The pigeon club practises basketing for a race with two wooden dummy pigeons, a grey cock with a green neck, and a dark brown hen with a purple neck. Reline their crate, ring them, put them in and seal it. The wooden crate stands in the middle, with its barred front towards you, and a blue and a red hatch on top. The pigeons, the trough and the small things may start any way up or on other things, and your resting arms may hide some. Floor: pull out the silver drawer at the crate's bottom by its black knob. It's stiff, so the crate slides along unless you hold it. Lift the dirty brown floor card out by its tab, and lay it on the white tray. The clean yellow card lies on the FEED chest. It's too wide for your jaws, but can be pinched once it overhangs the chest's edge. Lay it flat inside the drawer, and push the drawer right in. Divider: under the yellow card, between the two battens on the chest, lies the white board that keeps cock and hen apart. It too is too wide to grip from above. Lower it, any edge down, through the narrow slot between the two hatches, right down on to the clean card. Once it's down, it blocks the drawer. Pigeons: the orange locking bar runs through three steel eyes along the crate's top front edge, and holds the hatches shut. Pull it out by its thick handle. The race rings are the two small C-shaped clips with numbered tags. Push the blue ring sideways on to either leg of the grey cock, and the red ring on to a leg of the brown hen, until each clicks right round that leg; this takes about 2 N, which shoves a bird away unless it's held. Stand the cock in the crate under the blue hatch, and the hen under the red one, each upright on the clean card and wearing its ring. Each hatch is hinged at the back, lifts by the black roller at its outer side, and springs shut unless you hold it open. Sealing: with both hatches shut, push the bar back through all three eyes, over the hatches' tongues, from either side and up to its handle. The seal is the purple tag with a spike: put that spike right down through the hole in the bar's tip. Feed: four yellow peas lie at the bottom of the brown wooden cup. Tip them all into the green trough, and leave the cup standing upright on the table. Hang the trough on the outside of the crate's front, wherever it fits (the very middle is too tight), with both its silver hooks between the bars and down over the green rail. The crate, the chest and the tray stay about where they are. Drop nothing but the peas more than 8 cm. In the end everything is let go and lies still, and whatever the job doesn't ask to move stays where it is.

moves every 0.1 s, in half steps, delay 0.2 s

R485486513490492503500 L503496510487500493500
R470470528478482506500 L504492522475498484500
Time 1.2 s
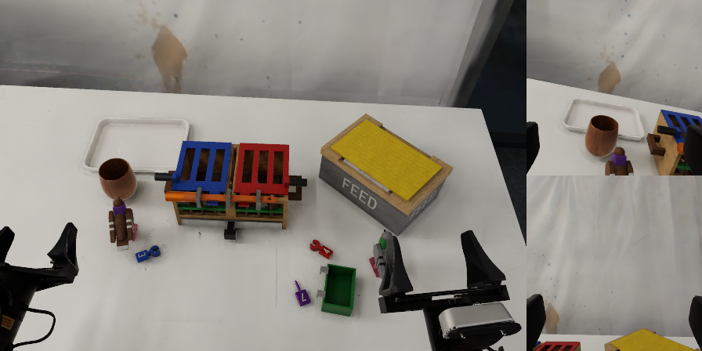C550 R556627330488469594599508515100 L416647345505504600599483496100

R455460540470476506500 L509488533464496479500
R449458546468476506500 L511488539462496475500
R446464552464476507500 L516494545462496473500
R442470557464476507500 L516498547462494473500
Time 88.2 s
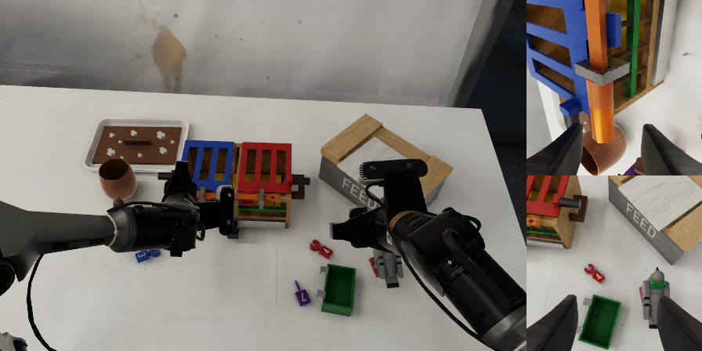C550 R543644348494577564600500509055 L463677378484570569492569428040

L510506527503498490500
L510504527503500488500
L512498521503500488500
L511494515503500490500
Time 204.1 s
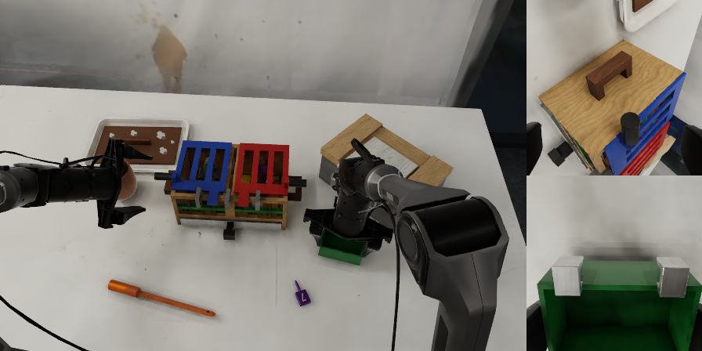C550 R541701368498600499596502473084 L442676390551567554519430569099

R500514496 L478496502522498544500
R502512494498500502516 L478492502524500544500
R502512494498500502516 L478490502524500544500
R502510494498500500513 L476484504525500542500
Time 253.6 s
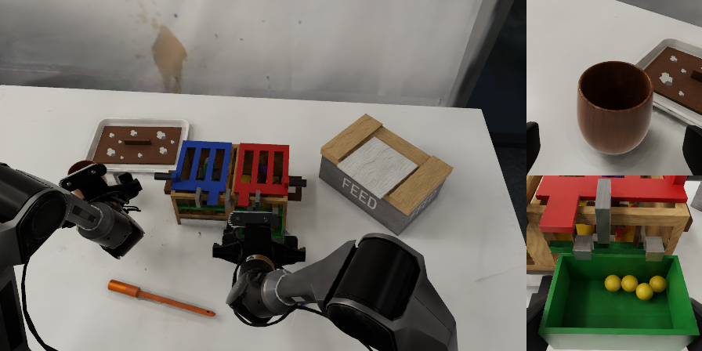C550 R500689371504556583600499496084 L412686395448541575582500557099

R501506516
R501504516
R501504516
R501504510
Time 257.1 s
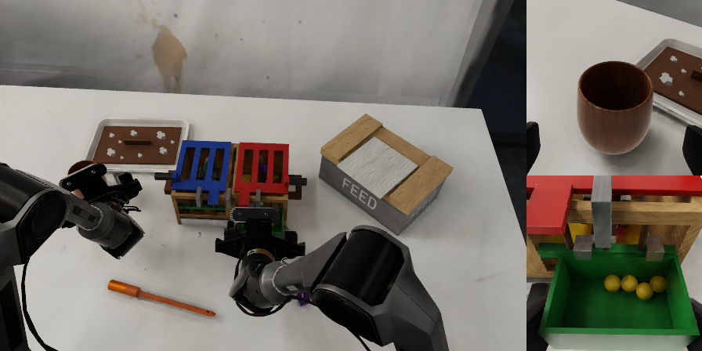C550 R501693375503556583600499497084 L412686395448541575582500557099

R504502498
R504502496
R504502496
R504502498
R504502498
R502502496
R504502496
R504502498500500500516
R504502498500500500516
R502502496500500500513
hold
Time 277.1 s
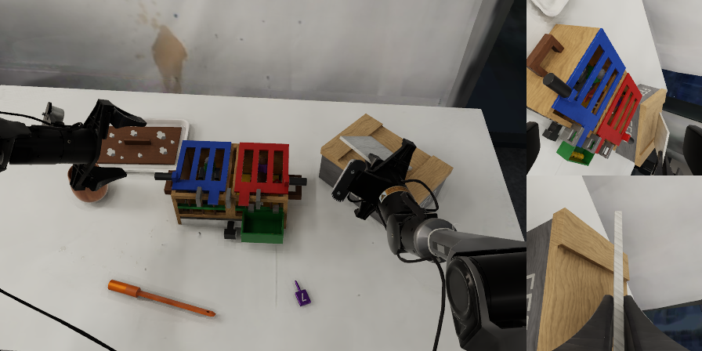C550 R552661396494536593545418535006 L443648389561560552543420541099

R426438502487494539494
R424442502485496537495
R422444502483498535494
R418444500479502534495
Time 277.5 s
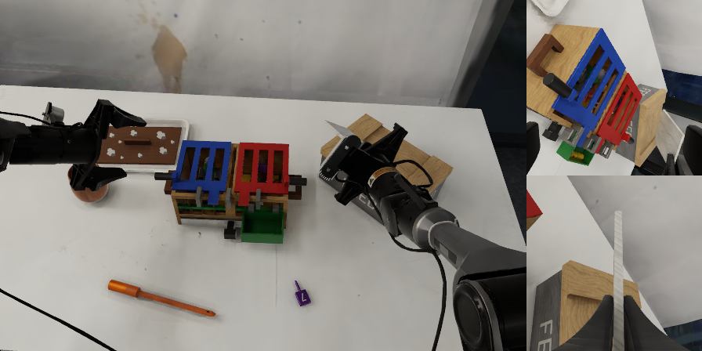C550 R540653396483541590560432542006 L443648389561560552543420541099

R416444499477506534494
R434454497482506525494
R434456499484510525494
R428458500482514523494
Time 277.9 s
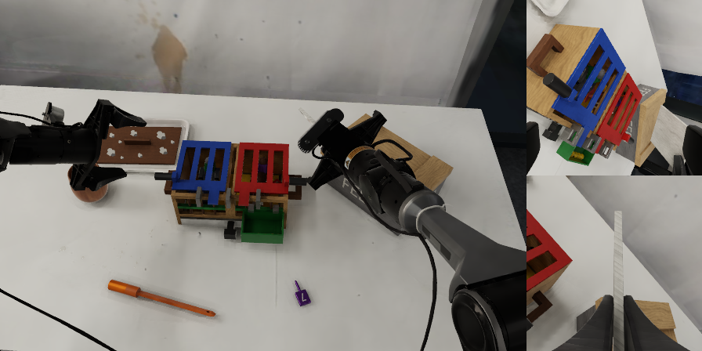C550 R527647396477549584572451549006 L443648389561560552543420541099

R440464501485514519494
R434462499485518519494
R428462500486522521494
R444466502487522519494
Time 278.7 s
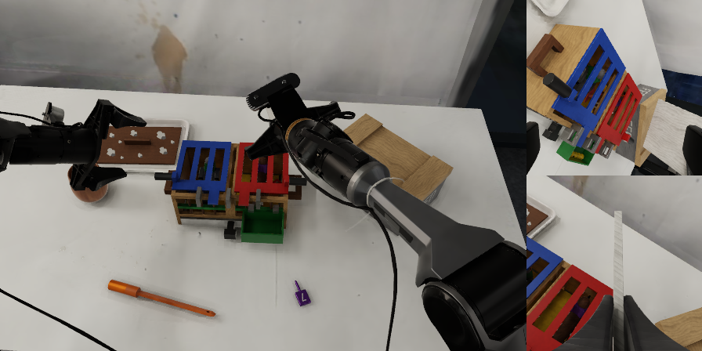C550 R506639397482559579590477537006 L443648389561560552543420541099

R448472500497530516494
R462474501499526514494
R460478497501524514494
R462480497503526514494
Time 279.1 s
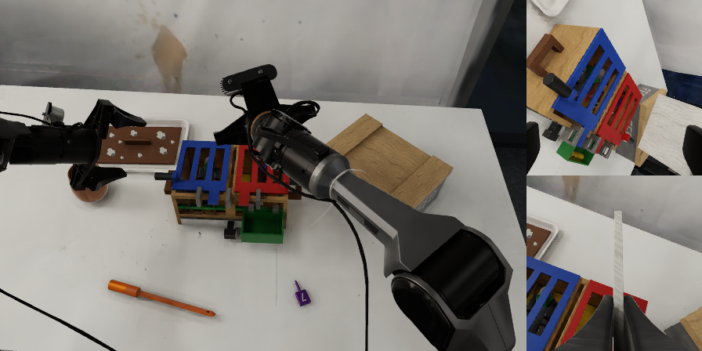C550 R496637397488559580596487524006 L443648389561560552543420541099

R466480499505528514494
R476480496505520510494
R480482498505516508494
R482482497504514506494
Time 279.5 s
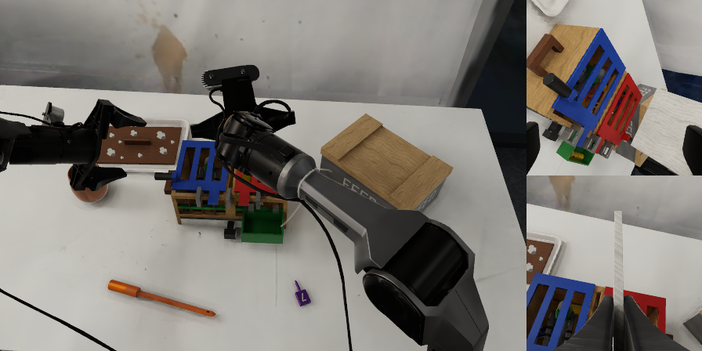C550 R490637397495558581599494511006 L443648389561560552543420541099

R486484499504514506494
R486484497504514506494
R484484497504514506495
R484484495504514506494
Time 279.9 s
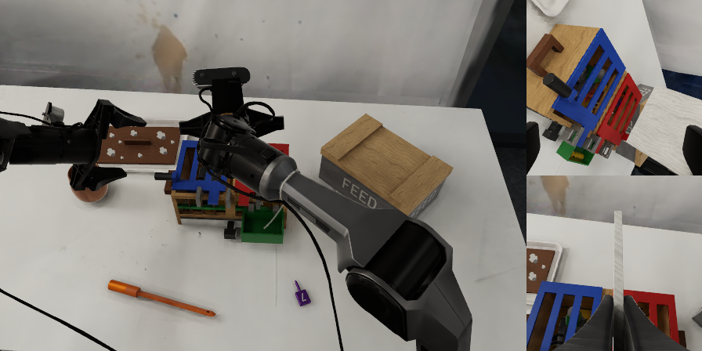C550 R488638398499558582600497503006 L443648389561560552543420541099

R488484495504512506494
R496482496504508504494
R500480496
R502480496
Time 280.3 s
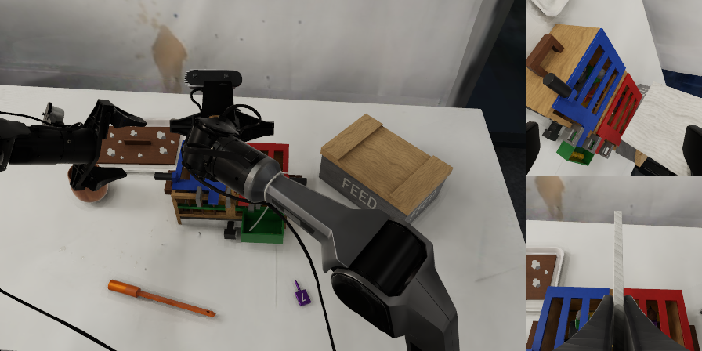C550 R485638397502557582600500498006 L443648389561560552543420541099

R502480496
R502480498
R502480498
R502480496
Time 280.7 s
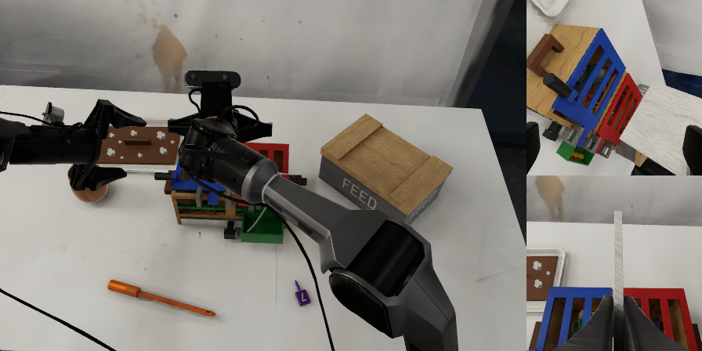C550 R485638397502557582600501497006 L443648389561560552543420541099

R502480496
R502480496
R502480496
R502480496
R502480498
R502484498
R502490498
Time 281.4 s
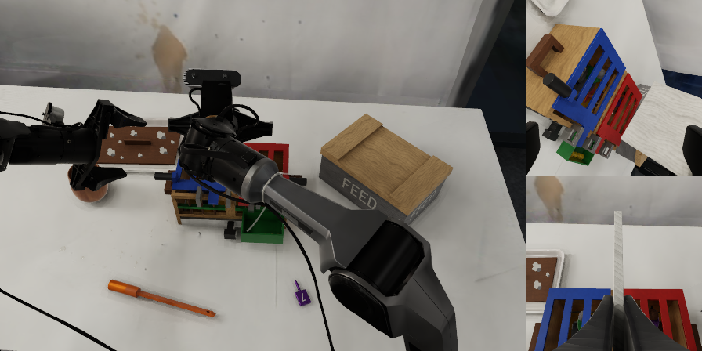C550 R485637398502556582600501496006 L443648389561560552543420541099

R502492498
R502492498
R502492498
R500492498
R500492498
R500492498
R500494498
R500494498
R502494498
R502494498
R500494498
R502494498
R500510498
R500528496
R498540494502500498494
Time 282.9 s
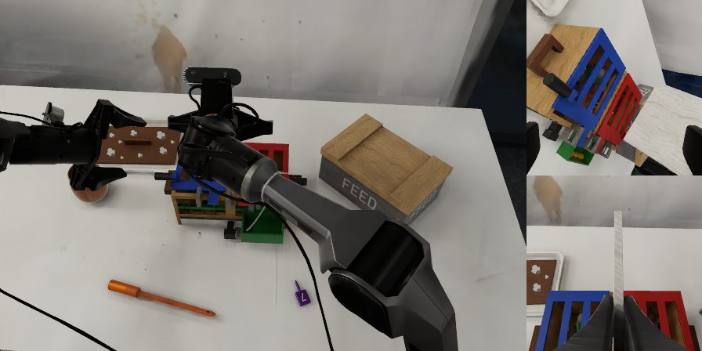C550 R485637398503556583600500496006 L443648389561560552543420541099

R496542494
R494528494
R494526496
R496524496
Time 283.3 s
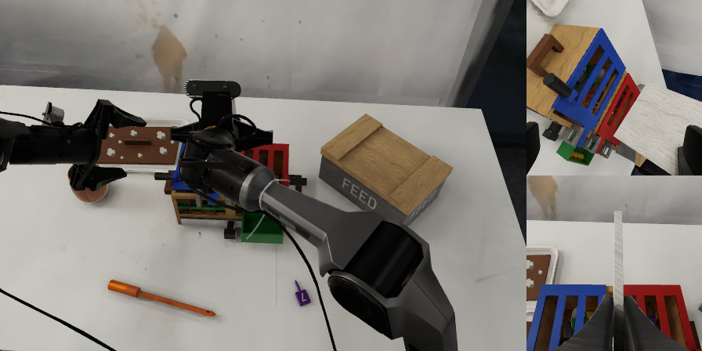C550 R486643397505555583600499495006 L443648389561560552543420541099

R496524496
R496524496
R496516498
R498518498
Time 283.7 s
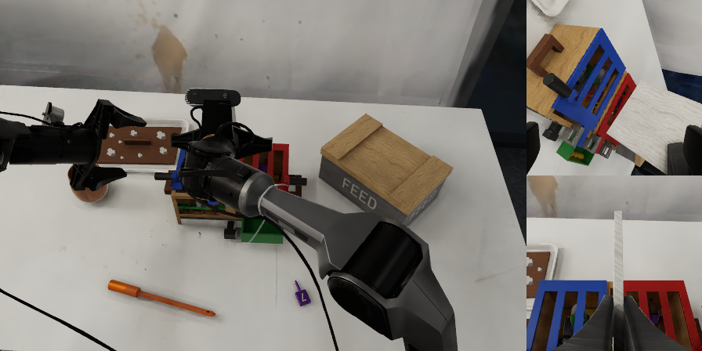C550 R485646396504555583600499495006 L443648389561560552543420541099

R498520498
R498524498
R498518498
R496514498
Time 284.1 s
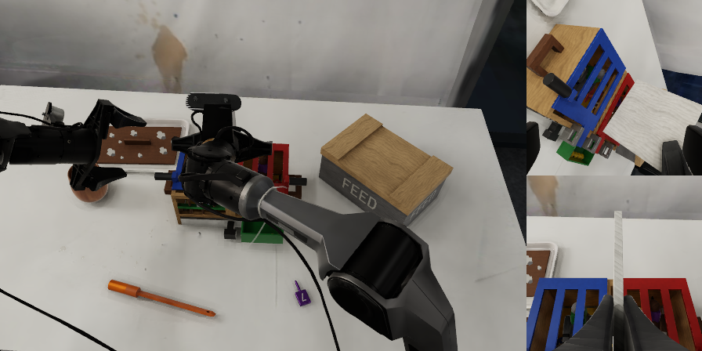C550 R485648396504555584600500495006 L443648389561560552543420541099

R496510498
R496510498
R498510498
R498510498
R498510498
R498510498
R498510498
R498510498
R498510498
R498508500
R498506500
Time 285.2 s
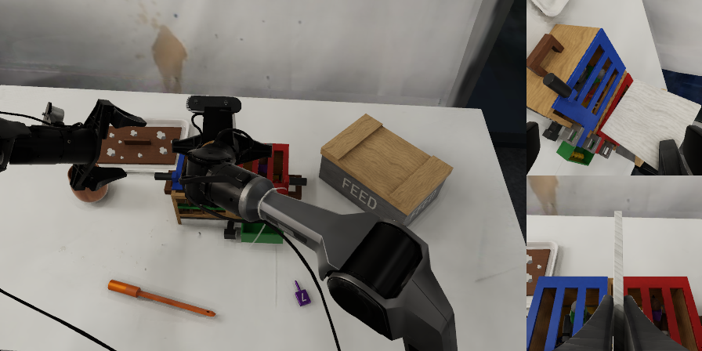C550 R485649396504555584600500496006 L443648389561560552543420541099

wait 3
R500506500
R500508498
R498514498
R498516500
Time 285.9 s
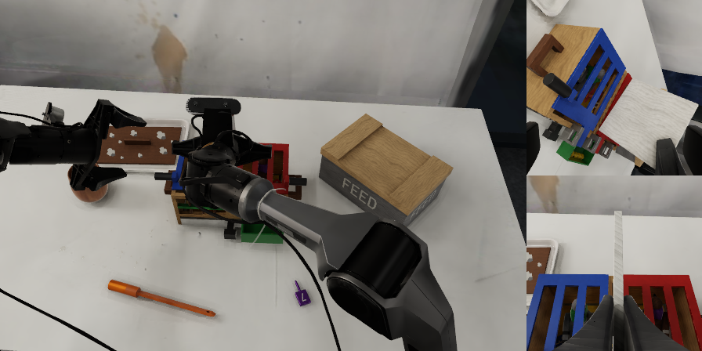C550 R485650396504555583600500496006 L443648389561560552543420541099

R498518500
R500518500
R500512500
R500512500
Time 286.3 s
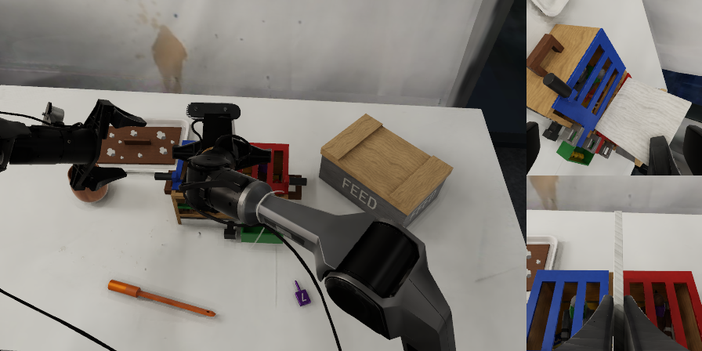C550 R485652396504555583600500496006 L443648389561560552543420541099

R500512500
R500516500
R500518500
R500512500
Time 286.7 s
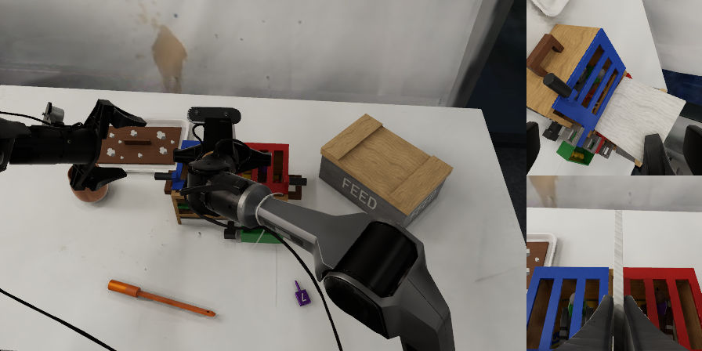C550 R485655396503555583600500496006 L443648389561560552543420541099

R500506500
hold
hold
hold
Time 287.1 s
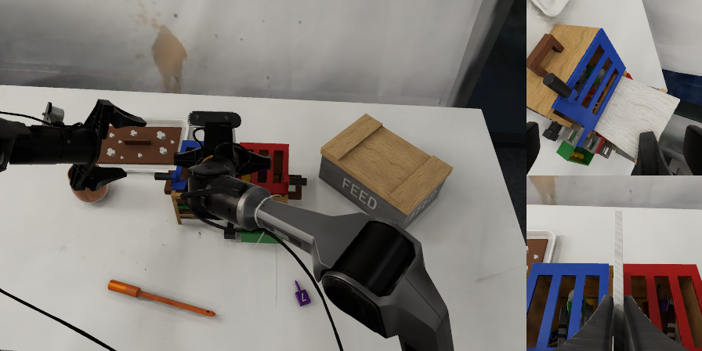C550 R485656396503555583600500496006 L443648389561560552543420541099

R500514504494500500494
R501526508490500501494
R499534512486500501494
R499534516486500501494
R499530516486500503494
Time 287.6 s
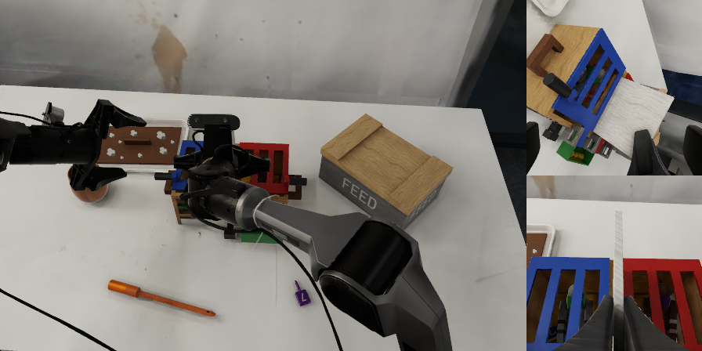C550 R484660396504558581600498497006 L443648389561560552543420541099

R499530516488500503494
R501530512492500505494
R501530510494500504494
R501520508
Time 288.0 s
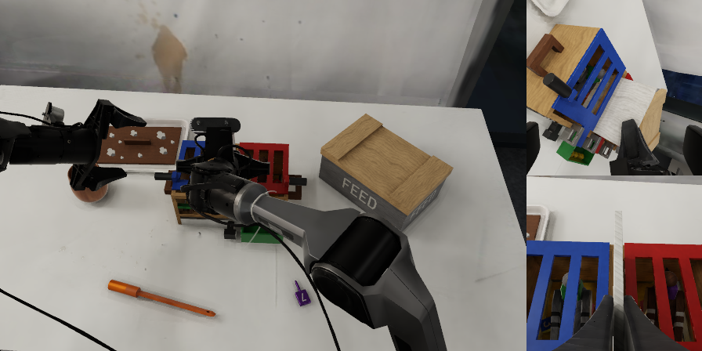C550 R484667398504564577600498497006 L443648389561560552543420541099

R498522504
R498524502
R498524502
R498516502
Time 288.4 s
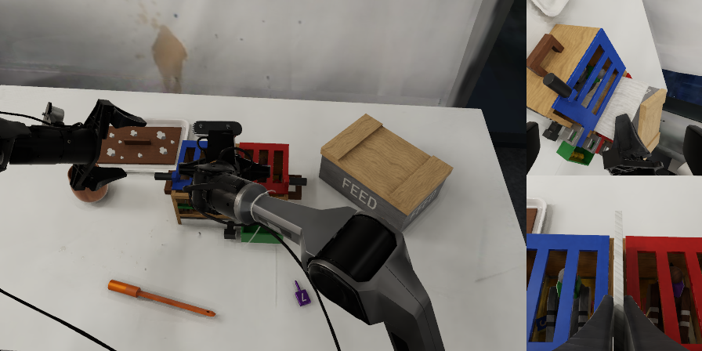C550 R485670399503565576600499497006 L443648389561560552543420541099

R498514504
R498514502
R498512502
R498514502
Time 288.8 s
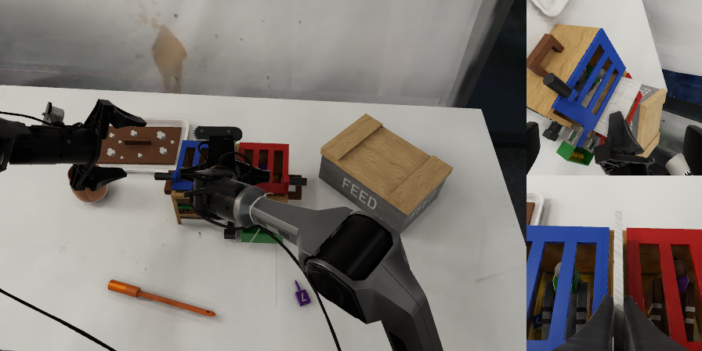C550 R485673399503565576600499497006 L443648389561560552543420541099

R498514502
R498510502
R498506502
hold
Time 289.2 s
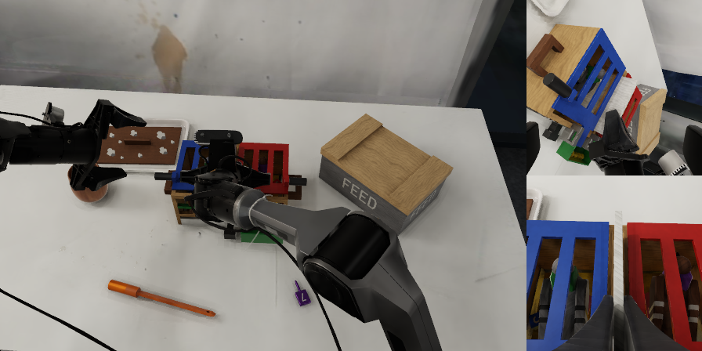C550 R485675399503565576600499497006 L443648389561560552543420541099

hold
hold
R498500502500500502516 L501508492503514508460
R498500500500500500516 L501518482505528516460
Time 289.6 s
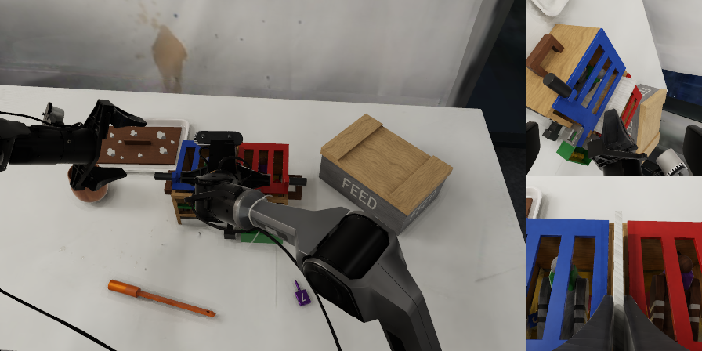C550 R485675399503565576600499497006 L443648389561560552543420541099

R500500500500500500511 L500524474508538519460
L500526470510544521479
L500524470510544521493
R504500500 L500524470510546521500
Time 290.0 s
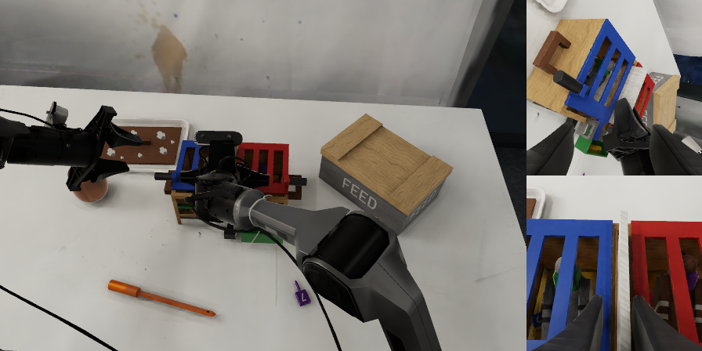C550 R484675399502565576600501497020 L443651386564564543556423531045

R505474492 L500524470510544523500
R505446484 L497526468512542525500
R510434469492496503527 L497526468514540525500
R517428459486492505527 L499526468514540527500
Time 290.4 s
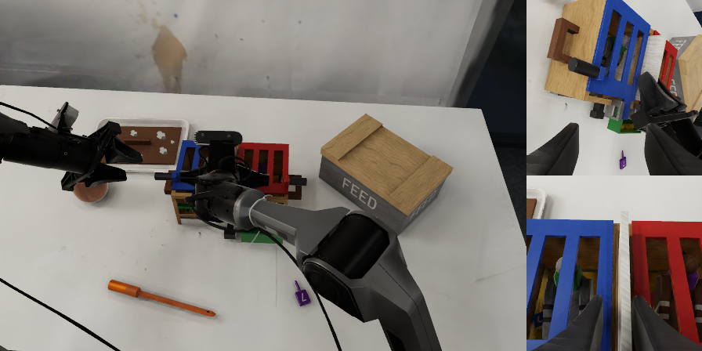C550 R484674399502565576600500498020 L443655382564570532570430511045

R524452448477482510514 L501526468514542527500
R533480439469476512500 L503528466514542527500
R543504436467474517500 L503526466514542527500
R543512432470472522500 L503526466514542525500
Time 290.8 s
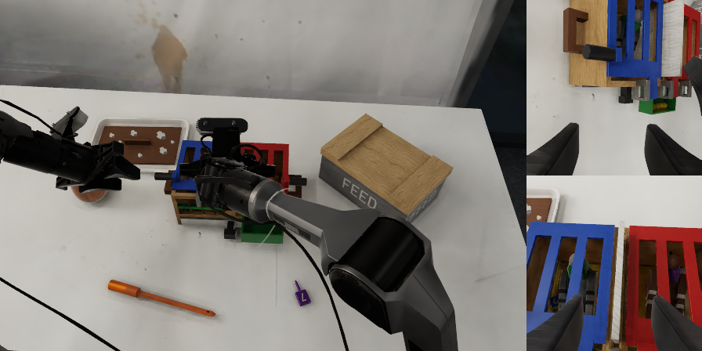C550 R487664391492572568600505506047 L442659378559577525580441490045

R541516429476474526500 L501524466512540523500
R538518427482476527500 L501520468510538521500
R529514440488482525500 L502514474507532517500
R530514442496486522500 L504514474507530515500
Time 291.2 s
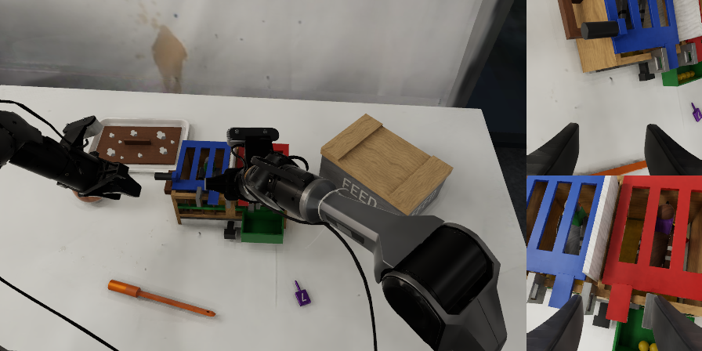C550 R495668379474580553596520517047 L442664374553583518583453469045

R533516439500490522500 L504512474507528515500
R539520435502492524500 L502514474507530515500
R525510458503496516500 L502508480505522512500
R525510460509500511500 L502508480505522512500
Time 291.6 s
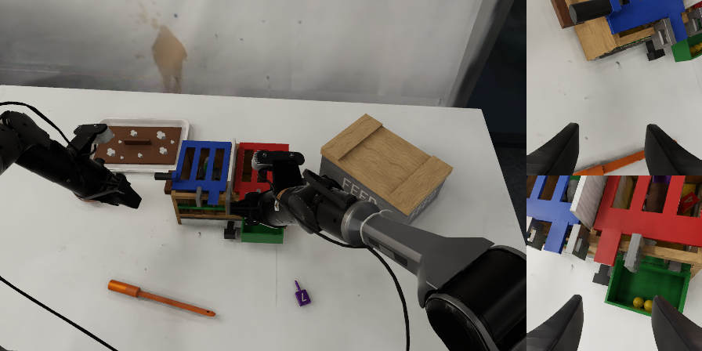C550 R501672368461578548592532523047 L442666370548587513581462455045

R532512453513502509500 L502510478505524512500
R541520441515502507500 L502512474505528514500
R527512458510502505500 L502508478505522510500
R527514460512500499500 L502508478503522510500
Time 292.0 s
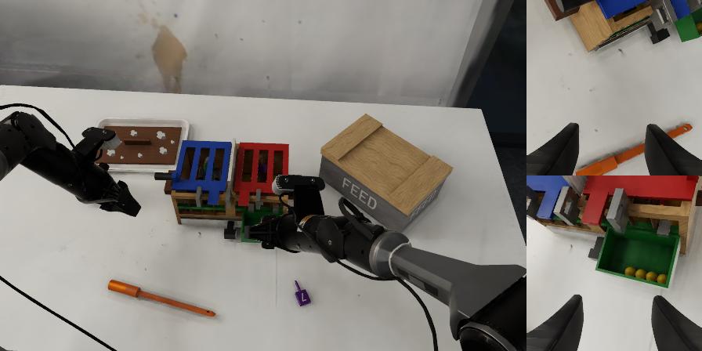C550 R507675359457574552590536524047 L441668368544589510577468445045

R530518451513498493500 L502510478503524512500
R539526439515498489500 L502512476505528514500
R530520453511500491500 L500508478503522512500
R531522455509500483500 L500510476503524512500
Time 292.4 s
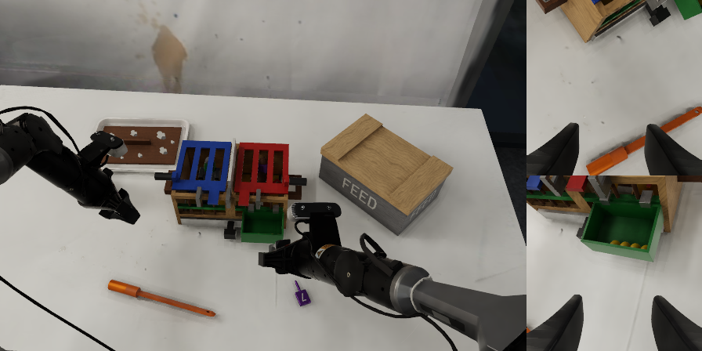C550 R512679351458571556591532527047 L441670366539592507572474435045

R534528451508498475500 L500514474503530514500
R536532451506496473500 L500512474503530514500
R542542449501494468500 L500514472503534516500
R538546447497492466500 L498518470503538518500
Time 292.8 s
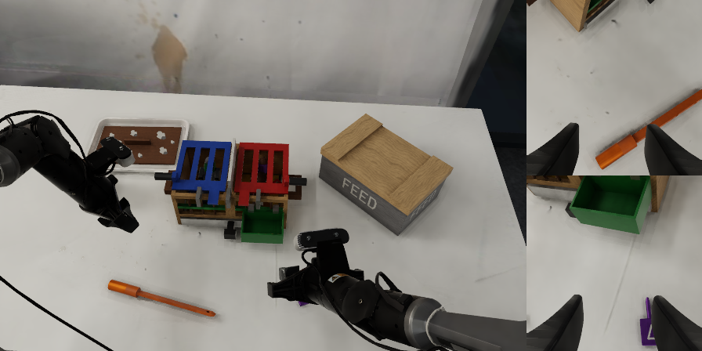C550 R516684343464572559593521530047 L441672363534594503563480425045

R531550459497490466500 L497522466502544520500
R524552472494492470500 L497522466502546522500
R511548493494494480500 L497522466500546522500
R502542506497496488500 L495524466500546524500
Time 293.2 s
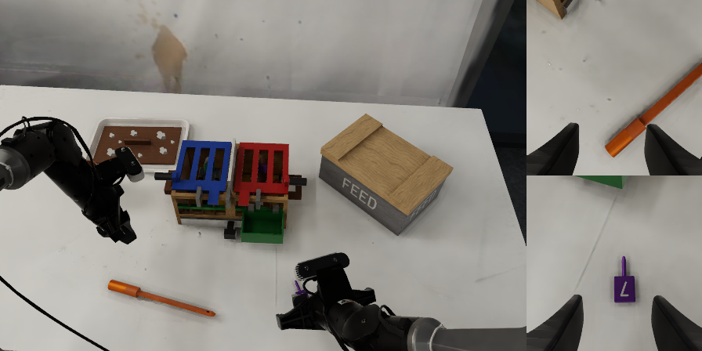C550 R522691336475578557594504535047 L441675360524597499547487413045

R498528506 L495526464498544524500
R500514502 L493528464498544524500
R504508500 L493528466500544524500
R508506497 L494530468504544524500
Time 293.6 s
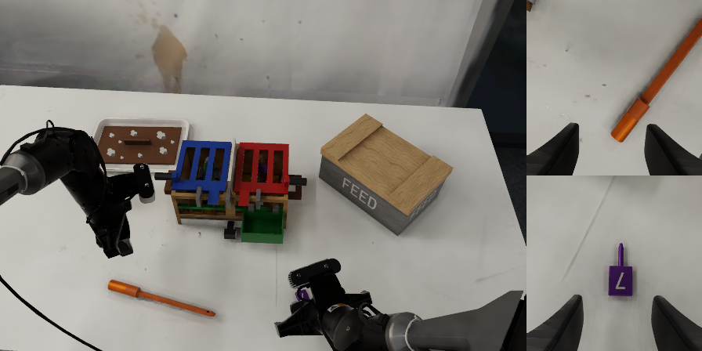C550 R521696337477580556593501537047 L440678355511599495526492404045

R508506497 L494530470506544522500
R508506497 L494528474510544521500
R508506497 L494524476512546521500
R508506497 L496520478512546519500
